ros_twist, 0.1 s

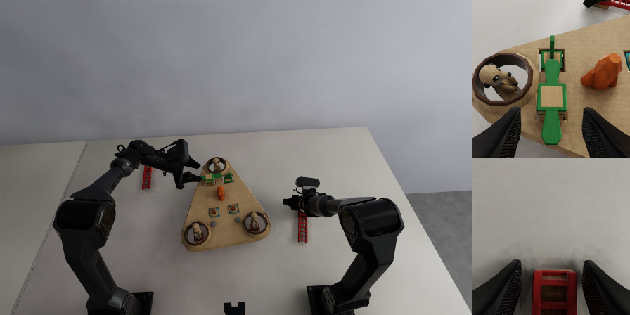R 342 -285 21, 49 -9 -87, -19 -98 0, 49. L 397 106 182, 11 -72 -68, -99 -14 -2, 50. Camera -96 -35 887, 62 0 -79, -3 -100 -3

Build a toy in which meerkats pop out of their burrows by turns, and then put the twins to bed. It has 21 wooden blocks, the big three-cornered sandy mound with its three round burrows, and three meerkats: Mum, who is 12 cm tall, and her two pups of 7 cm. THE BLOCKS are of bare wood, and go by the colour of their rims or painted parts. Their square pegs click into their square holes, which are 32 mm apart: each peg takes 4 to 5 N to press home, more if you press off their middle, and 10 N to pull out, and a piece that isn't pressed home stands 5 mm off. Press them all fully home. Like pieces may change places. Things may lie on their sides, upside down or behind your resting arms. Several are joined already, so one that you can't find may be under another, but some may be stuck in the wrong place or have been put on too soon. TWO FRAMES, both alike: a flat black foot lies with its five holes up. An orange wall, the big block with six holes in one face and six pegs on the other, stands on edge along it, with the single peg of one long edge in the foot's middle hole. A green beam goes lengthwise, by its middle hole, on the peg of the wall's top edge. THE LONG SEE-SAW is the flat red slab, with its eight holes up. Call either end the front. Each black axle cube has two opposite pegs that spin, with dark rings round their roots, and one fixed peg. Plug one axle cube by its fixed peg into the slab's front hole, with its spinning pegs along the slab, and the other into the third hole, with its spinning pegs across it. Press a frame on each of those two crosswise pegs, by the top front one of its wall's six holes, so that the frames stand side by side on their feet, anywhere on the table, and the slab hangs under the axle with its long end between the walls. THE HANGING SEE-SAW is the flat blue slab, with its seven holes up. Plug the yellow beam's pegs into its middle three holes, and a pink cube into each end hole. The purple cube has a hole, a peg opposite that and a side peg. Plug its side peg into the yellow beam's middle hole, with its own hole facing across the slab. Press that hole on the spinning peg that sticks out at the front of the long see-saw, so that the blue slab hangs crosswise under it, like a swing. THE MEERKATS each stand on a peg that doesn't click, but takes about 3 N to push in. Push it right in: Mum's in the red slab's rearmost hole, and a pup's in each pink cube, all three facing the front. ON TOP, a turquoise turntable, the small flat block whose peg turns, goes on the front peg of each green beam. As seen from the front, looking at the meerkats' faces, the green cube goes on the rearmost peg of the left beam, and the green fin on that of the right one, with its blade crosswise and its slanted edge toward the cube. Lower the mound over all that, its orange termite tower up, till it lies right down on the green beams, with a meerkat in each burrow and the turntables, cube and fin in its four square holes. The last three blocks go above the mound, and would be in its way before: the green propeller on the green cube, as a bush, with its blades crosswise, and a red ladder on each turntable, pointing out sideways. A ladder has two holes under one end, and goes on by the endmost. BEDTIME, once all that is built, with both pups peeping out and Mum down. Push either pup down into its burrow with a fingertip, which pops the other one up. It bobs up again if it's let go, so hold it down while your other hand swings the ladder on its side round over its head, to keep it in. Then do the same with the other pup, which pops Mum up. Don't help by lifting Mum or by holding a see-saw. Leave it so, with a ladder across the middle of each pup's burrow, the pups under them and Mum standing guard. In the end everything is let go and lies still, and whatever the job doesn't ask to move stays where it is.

right_twist: {linear: {x: 0.004, y: -0.004, z: 0.001}, angular: {x: 0.00, y: 0.00, z: 0.00}}
right_gripper: {position: 0.049}
left_twist: {linear: {x: 0.000, y: 0.000, z: 0.000}, angular: {x: 0.00, y: 0.00, z: 0.00}}
left_gripper: {position: 0.049}
